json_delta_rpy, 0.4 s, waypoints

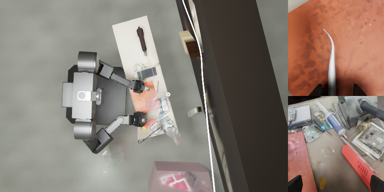R 485 -165 119, 74 1 -67, 1 -100 0, 71. L 457 79 17, 42 -9 -90, -21 -98 0, 31. Base. Camera 413 13 2005, 3 0 -100, 100 5 3

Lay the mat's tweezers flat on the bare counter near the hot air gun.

{"right": {"position": {"x": 0.0, "y": 0.1, "z": 0.0}, "rotation": {"roll": 0.7, "pitch": -0.1, "yaw": 0.0}}, "left": {"position": {"x": -0.2, "y": 0.1, "z": -0.2}, "rotation": {"roll": 0.4, "pitch": 0.3, "yaw": 0.4}, "grip": 0.00}, "base": {"forward": -0.5, "left": 0.3, "turn_left": 0.0}}
